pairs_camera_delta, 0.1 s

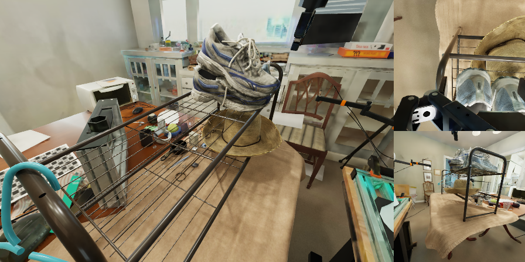R 347 -291 573, -2 77 64, -55 52 -65, 88. Camera 532, -2 -85 -52

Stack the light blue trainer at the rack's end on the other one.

position x=-45 y=-39 z=+13 rotation rx=-2.2 ry=-2.1 rz=+3.3
